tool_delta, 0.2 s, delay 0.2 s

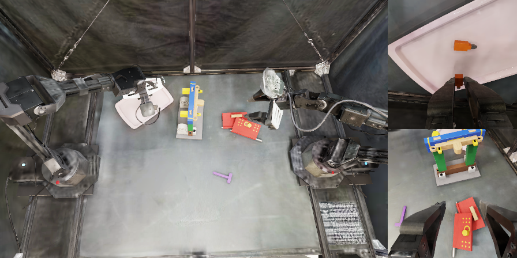R 188 667 328, -74 64 22, 29 1 96, 50. L -194 822 462, -10 97 22, -94 -2 -33, 12. Camera 869, 1 94 35, 100 -1 0

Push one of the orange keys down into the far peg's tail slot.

R500500500500500500501 L480494415501496511488
